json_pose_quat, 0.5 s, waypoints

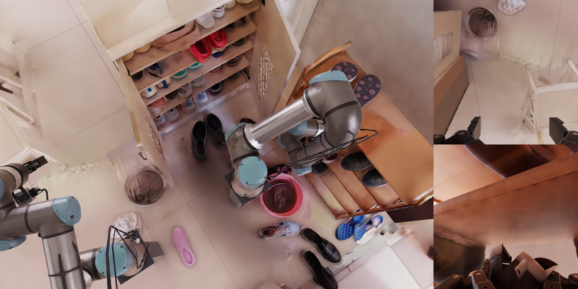R -66 -825 638, -44 -82 -37, 88 -48 0, 57. L 379 356 986, 47 -1 -88, 2 100 0, 87. Camera -148 -45 1979, 25 -16 -95, -53 -85 0
{"right": {"position": [-0.066, -0.825, 0.638], "rotation": [0.286, 0.711, 0.424, -0.483], "gripper": 0.057}, "left": {"position": [0.379, 0.356, 0.986], "rotation": [0.241, 0.012, 0.970, -0.001], "gripper": 0.087}}

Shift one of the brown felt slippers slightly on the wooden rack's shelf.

{"right": {"position": [-0.069, -0.833, 0.639], "rotation": [0.288, 0.709, 0.425, -0.482], "gripper": 0.018}}
